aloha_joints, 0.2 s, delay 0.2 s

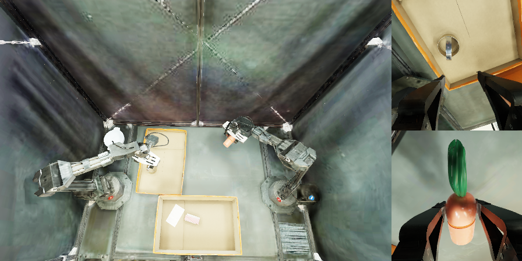R joints -50 14 11 1 65 84, 303 -205 76, -1 0 -100, -69 -73 1, 39. L joints 29 -22 32 -1 77 -40, 114 252 173, 0 -3 -100, -37 -93 2, 46. Camera -167 4 1136, 45 1 -90, 2 -100 1
[0.499, -0.376, 0.563, -0.018, 1.340, -0.692, 0.75, -0.877, 0.246, 0.200, 0.009, 1.130, 1.466, 0.64]

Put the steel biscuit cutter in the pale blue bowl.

[0.579, -0.376, 0.608, -0.017, 1.313, -0.675, 0.74, -0.876, 0.245, 0.199, 0.009, 1.130, 1.466, 0.46]
